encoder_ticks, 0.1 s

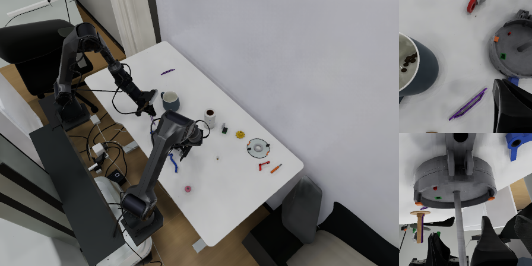R joints 20 142 -69 66 58 31, 242 -25 80, -40 68 -62, -89 -45 9, 35. L joints -14 121 -38 58 -26 -19, 300 129 93, 26 -48 -84, -84 -54 4, 1. Camera -2 -611 1095, 34 43 -84, 78 -62 0
2274,3666,1267,2801,2707,2401,35,1888,3430,1620,2706,1751,1836,1

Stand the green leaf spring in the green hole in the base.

2274,3666,1267,2803,2708,2401,36,1857,3583,1502,2774,1586,1926,0
